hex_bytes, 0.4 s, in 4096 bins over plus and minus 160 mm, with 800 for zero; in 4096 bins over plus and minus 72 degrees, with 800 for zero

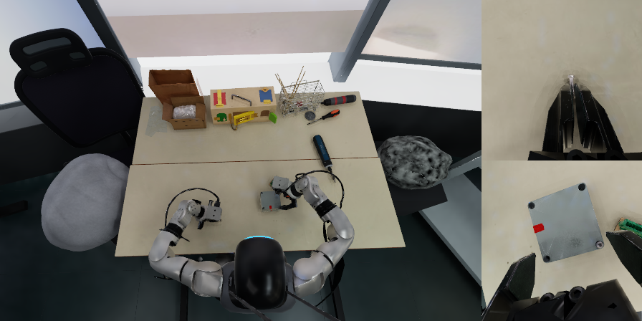R 149 959 266, -50 86 -5, -6 2 100, 78. L -106 1028 193, 56 82 -11, -18 -1 -98, 4. Camera 1040, -1 91 41, 100 1 0

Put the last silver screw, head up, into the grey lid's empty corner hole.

8018047FD8027F9800000800800800800800800FFF
